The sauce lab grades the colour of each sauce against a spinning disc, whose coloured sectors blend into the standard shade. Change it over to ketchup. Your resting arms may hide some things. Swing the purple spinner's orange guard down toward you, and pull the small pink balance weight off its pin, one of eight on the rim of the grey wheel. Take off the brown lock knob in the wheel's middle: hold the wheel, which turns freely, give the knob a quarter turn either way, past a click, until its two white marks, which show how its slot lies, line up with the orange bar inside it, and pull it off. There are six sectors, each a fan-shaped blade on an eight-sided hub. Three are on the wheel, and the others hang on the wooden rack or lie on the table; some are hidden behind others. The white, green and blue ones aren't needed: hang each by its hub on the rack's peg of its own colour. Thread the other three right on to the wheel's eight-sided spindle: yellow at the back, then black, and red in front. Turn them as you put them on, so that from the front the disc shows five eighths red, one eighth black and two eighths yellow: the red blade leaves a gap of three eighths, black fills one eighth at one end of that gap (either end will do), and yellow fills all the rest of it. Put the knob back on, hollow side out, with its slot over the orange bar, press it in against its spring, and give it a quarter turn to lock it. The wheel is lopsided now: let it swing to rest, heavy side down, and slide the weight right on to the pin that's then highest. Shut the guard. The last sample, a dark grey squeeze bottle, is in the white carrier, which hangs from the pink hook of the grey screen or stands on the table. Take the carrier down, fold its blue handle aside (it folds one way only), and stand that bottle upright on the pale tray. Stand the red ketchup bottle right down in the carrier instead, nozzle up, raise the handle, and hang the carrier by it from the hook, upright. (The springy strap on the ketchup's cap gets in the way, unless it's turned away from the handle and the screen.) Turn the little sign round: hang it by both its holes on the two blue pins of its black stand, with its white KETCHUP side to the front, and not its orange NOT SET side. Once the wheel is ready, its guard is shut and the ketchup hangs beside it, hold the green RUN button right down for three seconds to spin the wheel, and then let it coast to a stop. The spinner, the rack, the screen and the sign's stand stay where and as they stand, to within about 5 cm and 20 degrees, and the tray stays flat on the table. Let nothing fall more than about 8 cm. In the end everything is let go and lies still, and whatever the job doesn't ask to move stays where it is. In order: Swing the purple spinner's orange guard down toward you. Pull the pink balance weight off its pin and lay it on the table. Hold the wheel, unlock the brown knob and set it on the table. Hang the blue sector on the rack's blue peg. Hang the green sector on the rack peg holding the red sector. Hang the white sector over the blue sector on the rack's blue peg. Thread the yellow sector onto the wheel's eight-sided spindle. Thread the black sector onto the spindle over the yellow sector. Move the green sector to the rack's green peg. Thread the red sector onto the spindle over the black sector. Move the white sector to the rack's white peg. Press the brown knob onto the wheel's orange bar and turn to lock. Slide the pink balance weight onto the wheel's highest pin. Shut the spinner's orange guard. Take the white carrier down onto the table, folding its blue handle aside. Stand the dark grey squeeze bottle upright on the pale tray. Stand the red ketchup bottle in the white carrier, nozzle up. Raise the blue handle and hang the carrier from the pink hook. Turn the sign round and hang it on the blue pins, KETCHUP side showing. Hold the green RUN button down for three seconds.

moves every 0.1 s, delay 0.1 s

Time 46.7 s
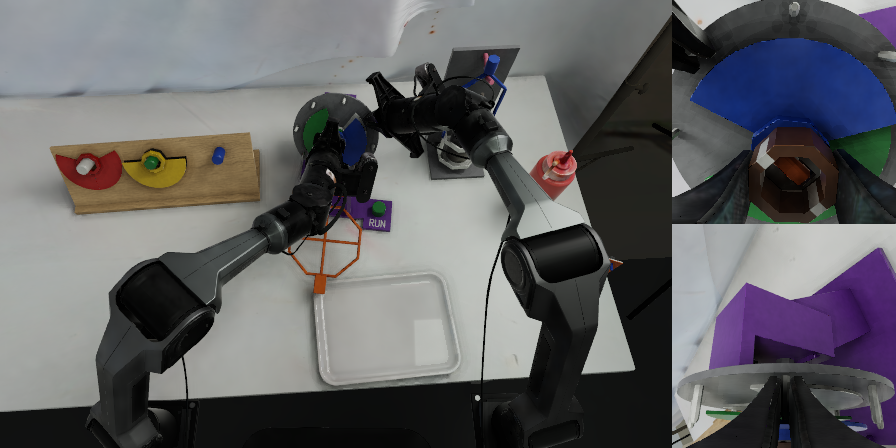C566 R518674385446570547545571446005 L497676376514548587479587455040

L501495495500497496490
L501495494501501502490
L501494493501502503490
L500493491501500501490
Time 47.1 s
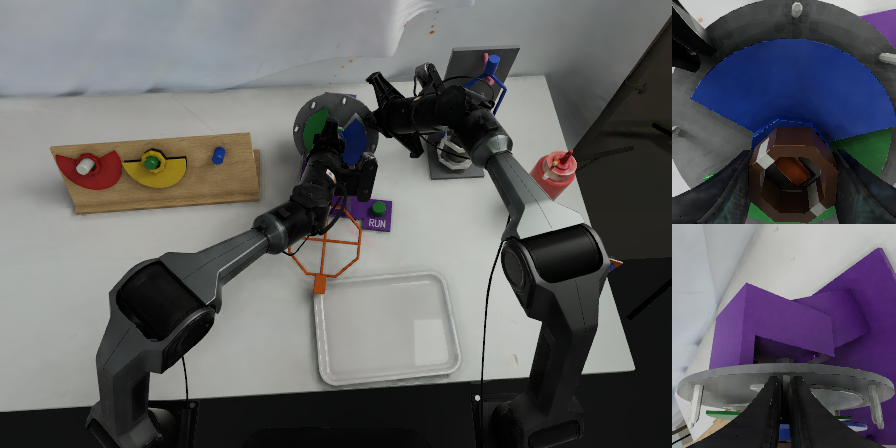C566 R518674385446570547545571446005 L497676376514548587482587455040

L500493491
L500493491
L500493491
L500493491
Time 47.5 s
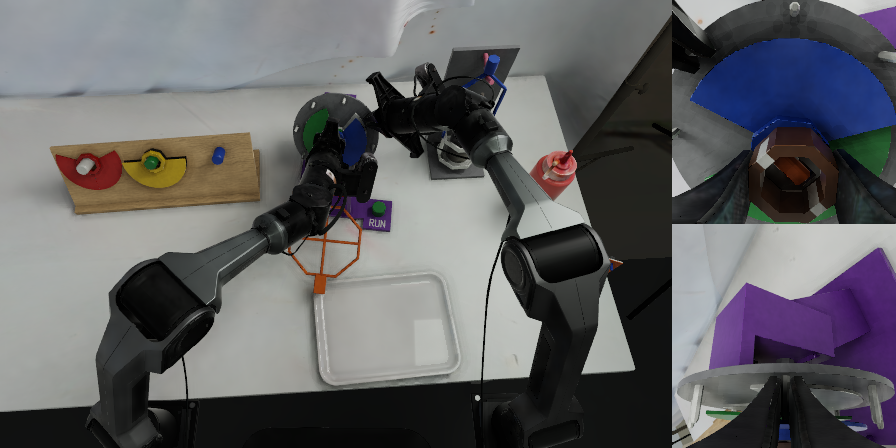C566 R518674385446570547545571446005 L497676376514548587482587455040

L501493491
L501493491
L501493492
L501493491
L501493491
L501493492
L501493491
L501493491
L501493492
L499497496
L499499500
L498500501
L501499500501503505490
L504498499502506511490
L504498499500500500490
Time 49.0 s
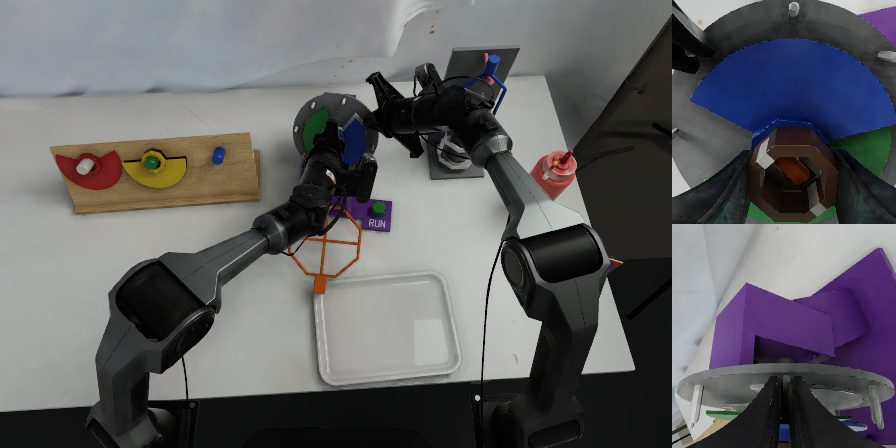C566 R518674385446570547545571446005 L497676376514548587477587456040

L503498499498491485490
L502498499498492487490
L502497498500498496490
L502497498502503506490
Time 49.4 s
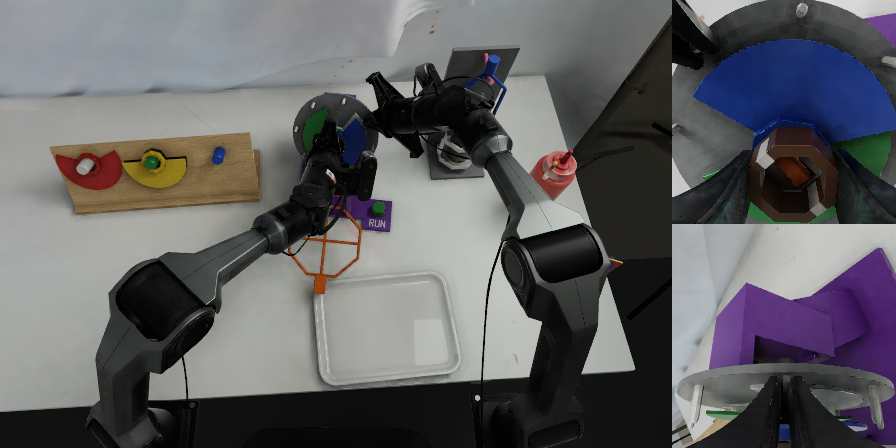C566 R518674385446570547545571446005 L497676376514548587486588454040

L502497498502505510490
L502497497501501503490
L502496496500496494490
L502495495500498496490
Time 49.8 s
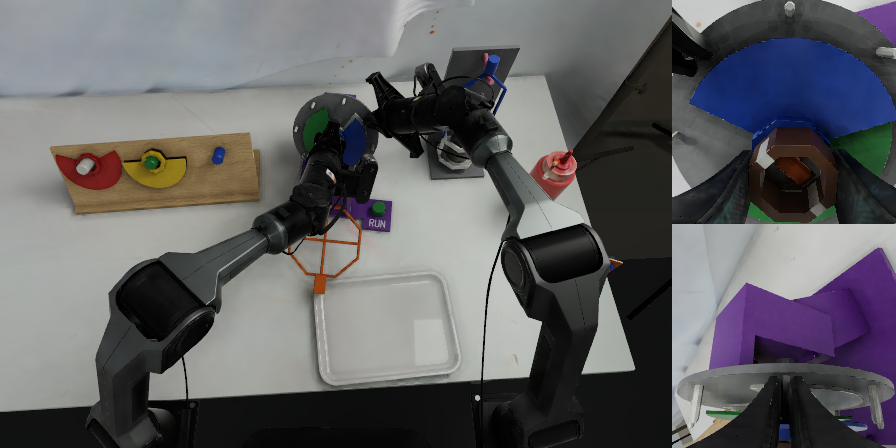C566 R518674385446570547545571446005 L497676376514548587481587455040

L501495494501501502490
L501494492501502503490
L501493491501500501490
L501493491
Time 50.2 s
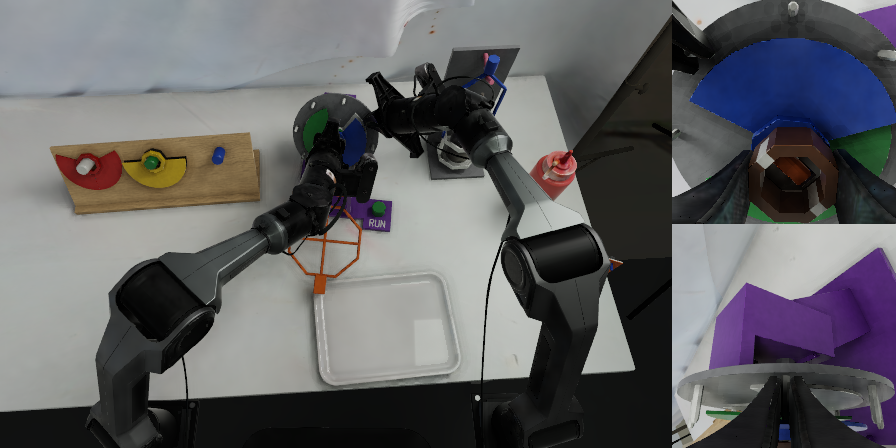C566 R518674385446570547545571446005 L497676376514548587481587455040

L501493491
L501494491
L501493491
L501493491
L501493491
L501493491
L501493491
L501493491
L501493491
L501493491
L501493491
L501493491
L501496495
L501498499
L501499502
L501498501
L503498501501502503490
L505497500502505508490
L505497500501502503490
L505497500499497495490
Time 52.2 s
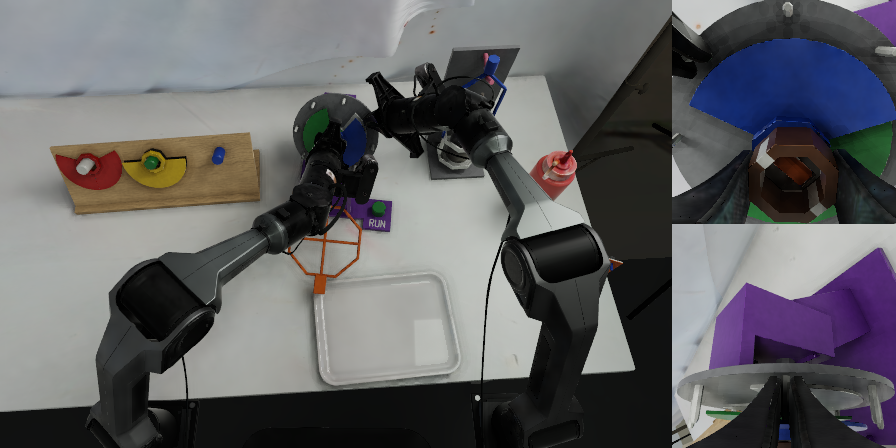C566 R518674385446570547545571446005 L497675376514548587474586456040

L505497500498493489490
L504497501498492486490
L503498500500496494490
L503498500501501501490
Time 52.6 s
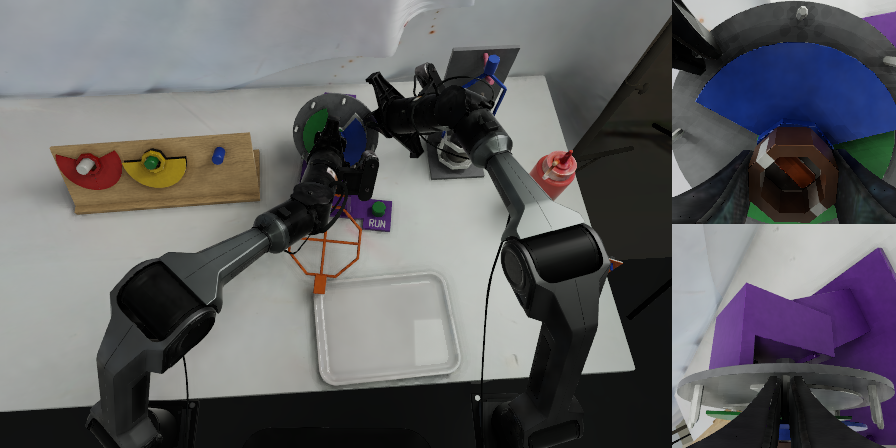C566 R518674385446570547545571446005 L497675376513548587486587453040

L504498500502504508490
L504498500503506511490
L503497499501501502490
L503496499499496492490
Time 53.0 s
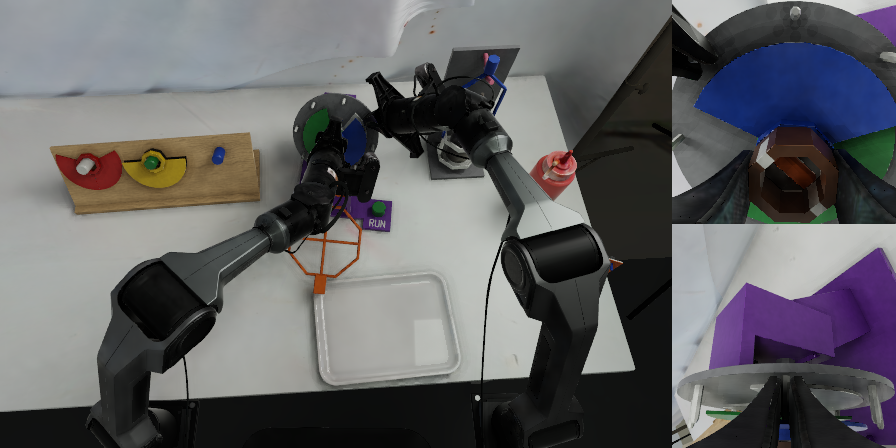C566 R518674385446570547545571446005 L498675376513548587477587455040

L503496498500498495490
L503496498501501502490
L503495498501501501490
L502495497501499498490
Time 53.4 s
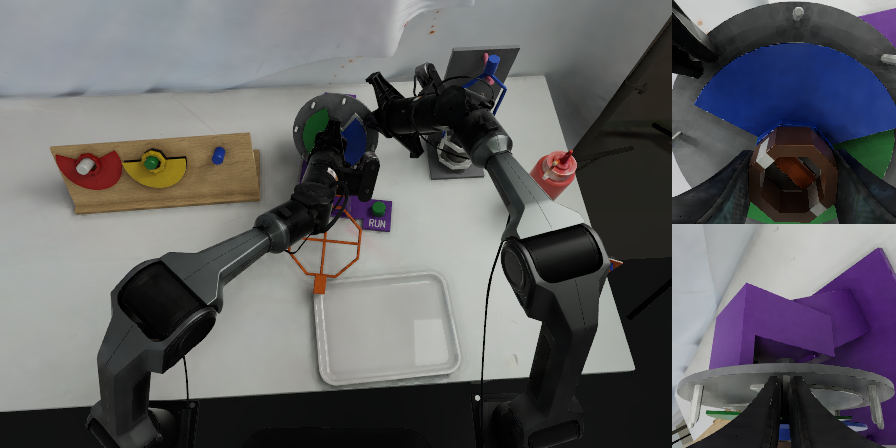C566 R518674385446570547545571446005 L498675376513548586479587455040

L502495496501499497490
L501495495
L502495496
L502495496
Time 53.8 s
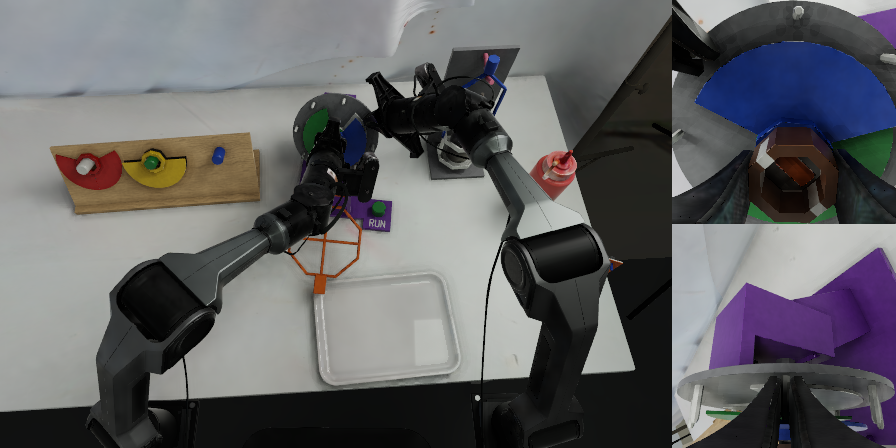C566 R518674385446570547545571446005 L497675375513548587482587454040

L503495497
L503495497
L503495497
L503495497
L502496498
L502497498
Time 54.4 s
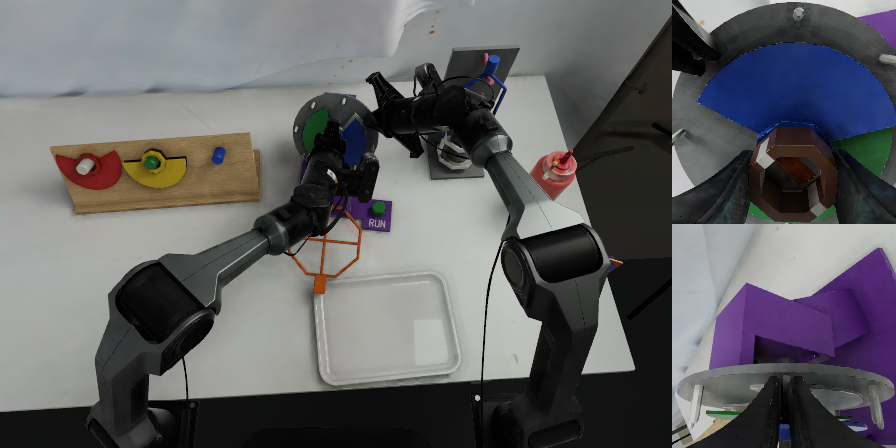C566 R518674385446570547545571446005 L497675375513548587482587455040

L502497499
L502497499
L502498500
L502498500
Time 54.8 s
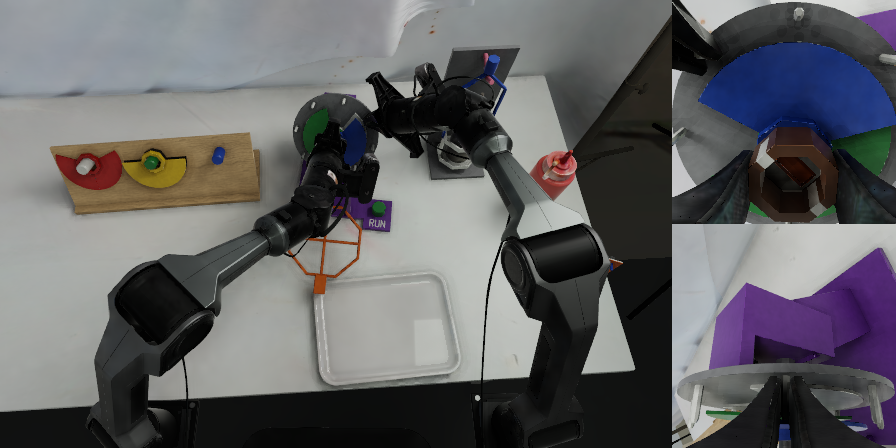C566 R518674385446570547545571446005 L497675375513548587482587455040

L502498500
L501498500
L501498500
L501498500
L501498500
L501498500
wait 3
L500497496
L499495493
L493493484498498500490
L485495476496496501490
L469512481491490502490
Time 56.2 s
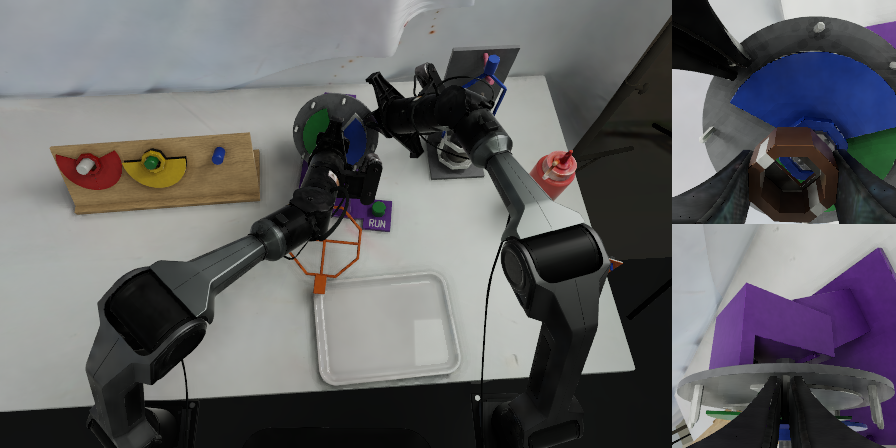C566 R518674385446570547545571446005 L498668370516546587482588457040

L458528489487485502490
L456534497486484502490
L453538497485483501490
L451539495484482501490
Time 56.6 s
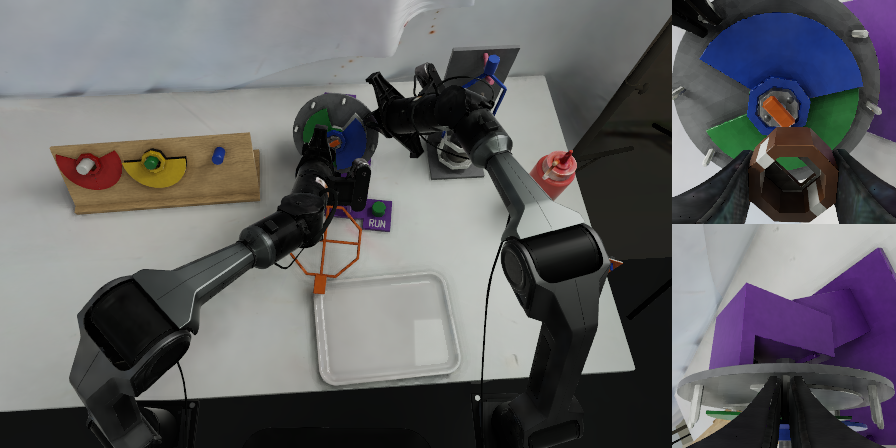C566 R518674385446570547545571446005 L489673367506555583489583445040

L458535493485484501490
L459536489484484501490
L458538486482483500490
L463534487484486501490
